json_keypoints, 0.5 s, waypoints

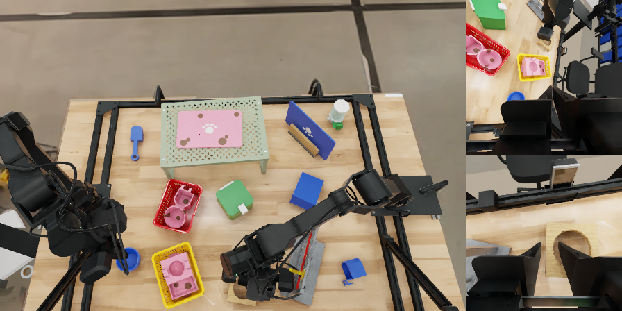R -257 -41 28, -49 8 -87, 17 98 -1, 27. L -189 267 247, -33 -50 -80, -86 -20 47, 0. Camera -308 7 1020, 43 0 -90, -2 -100 -2
{"right": {"points": [-198.0, -50.4, 132.5, -260.7, -64.2, 28.4, -252.5, -17.6, 28.0]}, "left": {"points": [-149.5, 326.8, 343.5, -197.5, 265.1, 251.9, -180.4, 269.1, 242.4]}}

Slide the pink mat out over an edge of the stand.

{"right": {"points": [-192.8, -51.8, 145.6, -255.4, -66.5, 41.4, -247.4, -18.8, 41.1]}, "left": {"points": [-149.6, 326.6, 343.7, -197.6, 265.0, 252.0, -180.4, 269.1, 242.5]}}
